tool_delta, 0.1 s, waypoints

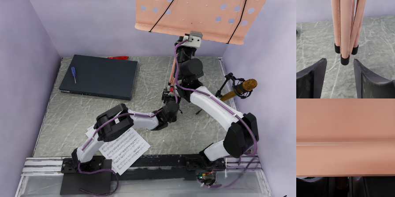R 169 490 604, 17 -41 89, 98 3 -17, 19. L 139 798 535, 10 0 99, 99 2 -10, 44. Camera 959, 2 86 51, 100 -2 0

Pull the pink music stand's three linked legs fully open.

R527500503501507505481 L496512528493499503501
